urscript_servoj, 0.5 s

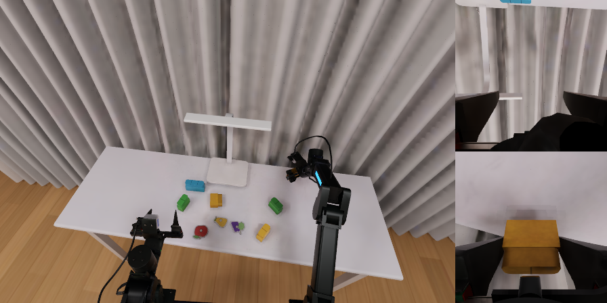R joints -9 152 123 -37 -16 -32, 596 -288 47, 44 23 -87, -45 89 1, 61. L joints 0 3 1 -1 0 -1, 247 257 253, 100 1 -7, -1 100 -2, 84. Camera -80 12 983, 65 4 -76, 7 -100 1
servoj([-0.1635, 2.6503, 2.1492, -0.6424, -0.2798, -0.5579]) # right
rq_move(69) # right
servoj([-0.0013, 0.0539, 0.0162, -0.0230, -0.0072, -0.0092]) # left
rq_move(0) # left

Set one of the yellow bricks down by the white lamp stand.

servoj([0.0342, 2.5028, 1.9111, -0.7247, -0.3942, -0.8306]) # right
rq_move(194) # right
